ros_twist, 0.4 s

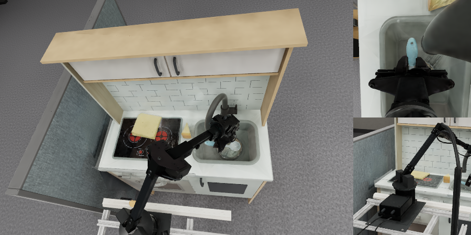R 313 -218 86, -10 32 -94, 100 5 -9, 17. Camera 8 -250 828, 47 23 -85, 14 -97 -19

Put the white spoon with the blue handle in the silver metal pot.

twist: {linear: {x: 0.033, y: 0.007, z: -0.036}, angular: {x: 0.19, y: -0.18, z: -0.04}}
gripper: {position: 0.000}
